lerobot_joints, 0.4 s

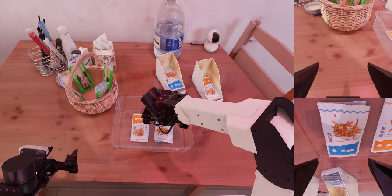R joints 42 106 72 -35 22 48, 342 -82 65, 45 -9 -89, 16 99 -1, 86. L joints -8 15 11 -27 1 -2, 216 271 91, 81 -14 -57, -13 -99 6, 88. Camera -20 0 696, 59 -2 -80, -3 -100 0
{"right_j1.pos": 41.9, "right_j2.pos": 106.3, "right_j3.pos": 71.5, "right_j4.pos": -35.0, "right_j5.pos": 21.6, "right_j6.pos": 47.6, "right_grip.pos": 98, "left_j1.pos": -8.1, "left_j2.pos": 15.4, "left_j3.pos": 10.6, "left_j4.pos": -27.0, "left_j5.pos": 1.4, "left_j6.pos": -2.1, "left_grip.pos": 100}

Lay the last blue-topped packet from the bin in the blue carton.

{"right_j1.pos": 43.3, "right_j2.pos": 107.0, "right_j3.pos": 66.8, "right_j4.pos": -30.2, "right_j5.pos": 22.1, "right_j6.pos": 49.2, "right_grip.pos": 99, "left_j1.pos": -8.1, "left_j2.pos": 15.4, "left_j3.pos": 10.6, "left_j4.pos": -27.0, "left_j5.pos": 1.4, "left_j6.pos": -2.1, "left_grip.pos": 100}
